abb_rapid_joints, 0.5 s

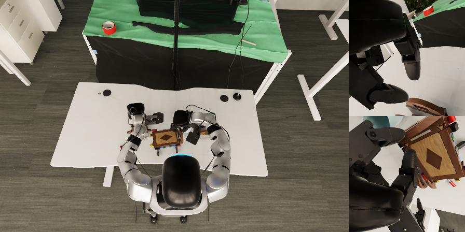R joints -67 -28 47 47 -32 -60 20, 325 -20 178, 4 -2 -100, -6 100 -2, 19, tips 4 70 130, 2 97 125, -44 44 62. L joints -47 33 -33 22 55 36 -32, 404 195 167, 3 21 -98, -100 -1 -3, 21, tips 17 -67 129, 16 -92 131, -33 -36 59. Camera -133 37 1129, 50 -3 -87, -1 -100 2
T_ROB_R: MoveAbsJ [-67.3,-27.9,47.3,46.9,-32.2,-60.0,20.0], vmax, fine, tool0;
T_ROB_R: g_MoveTo 19.2;
T_ROB_R: Set_thumb [3.7,69.7,129.9];
T_ROB_R: Set_index [2.1,97.2,125.1];
T_ROB_R: Set_middle [-43.6,44.5,62.1];
T_ROB_L: MoveAbsJ [-46.9,33.4,-32.9,21.9,55.3,35.6,-31.6], vmax, fine, tool0;
T_ROB_L: g_MoveTo 20.6;
T_ROB_L: Set_thumb [16.9,-66.5,129.2];
T_ROB_L: Set_index [16.3,-91.7,131.4];
T_ROB_L: Set_middle [-32.8,-36.5,59.0];

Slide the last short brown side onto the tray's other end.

T_ROB_R: g_MoveTo 25.4;
T_ROB_R: Set_thumb [3.8,70.2,129.7];
T_ROB_L: MoveAbsJ [-46.3,28.8,-33.8,32.6,56.0,34.8,-22.4], vmax, fine, tool0;
T_ROB_L: g_MoveTo 28.0;
T_ROB_L: Set_thumb [16.9,-66.8,129.1];
T_ROB_L: Set_index [16.4,-91.3,131.3];
